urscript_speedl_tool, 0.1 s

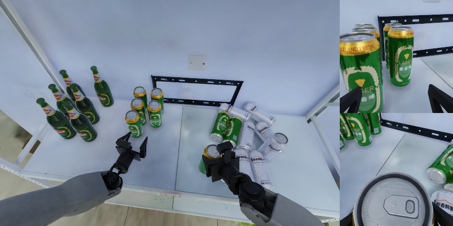R 163 599 266, -28 51 82, 95 1 32, 66. L -140 655 378, 34 0 94, 94 0 -34, 80. Base. Head 8 52. Camera 767, 0 79 62, 100 0 0

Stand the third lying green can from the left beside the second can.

speedl(in_tool([0.000, 0.000, 0.000, 0.00, 0.00, 0.00]), a=5) # right
rq_move(183) # right
speedl(in_tool([0.050, 0.079, 0.050, -0.06, -0.48, -0.04]), a=5) # left
rq_move(25) # left
set_base([0.000, 0.000, 0.00])
set_head([0.00, 0.00])
